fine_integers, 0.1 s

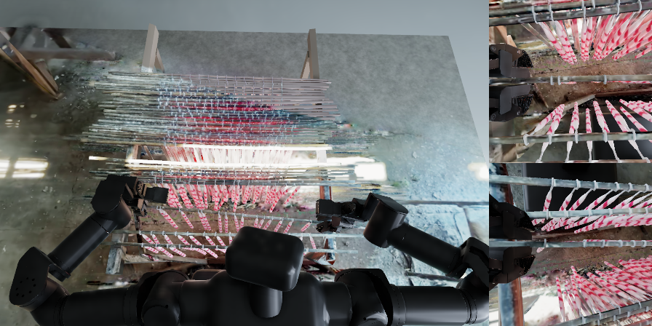R 267 -234 689, 3 35 -94, 100 -8 0, 10. L 316 413 700, -1 0 -100, -100 9 1, 10. Camera 18 54 1859, 38 -1 -92, 1 -100 1
26740,-23427,68879,-21174,-19481,-3779,985,31634,41295,70015,21210,-23148,-105,1013

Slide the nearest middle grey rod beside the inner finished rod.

26605,-23479,68883,-21070,-19615,-3777,0,30713,41255,70034,21324,-23057,-81,0
